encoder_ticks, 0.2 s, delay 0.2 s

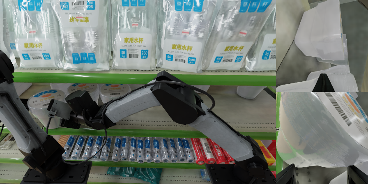R joints 77 145 108 16 18 -34, 204 348 86, 51 80 -33, 75 -22 62, 62. L joints 68 100 47 -31 78 3, 253 505 107, 92 -33 -22, 14 -25 96, 0. Camera -251 32 512, 82 2 -57, 2 -100 0
2926,3697,3275,2234,2258,1657,62,2826,3183,2585,1700,2930,2087,0

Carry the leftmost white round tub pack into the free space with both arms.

2937,3675,3268,2250,2215,1646,62,2829,3178,2577,1679,2921,2111,0
